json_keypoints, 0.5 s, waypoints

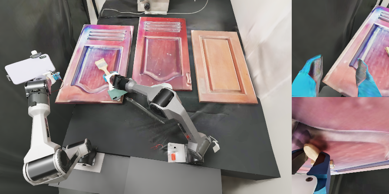R 468 200 39, 60 39 -69, -55 84 0, 26. L 338 444 208, 68 36 -63, 47 -88 1, 58. Camera -160 -35 883, 48 0 -88, -1 -100 -1
{"right": {"points": [395.2, 152.8, 122.4, 480.1, 181.1, 39.4, 455.2, 219.2, 39.4]}, "left": {"points": [256.5, 400.6, 284.3, 356.9, 409.7, 208.4, 320.1, 478.1, 207.8]}}

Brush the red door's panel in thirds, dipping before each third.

{"right": {"points": [393.7, 147.2, 168.4, 471.7, 185.6, 85.0, 461.2, 202.7, 85.5]}, "left": {"points": [256.5, 400.6, 284.3, 356.9, 409.6, 208.4, 320.0, 478.4, 207.8]}}
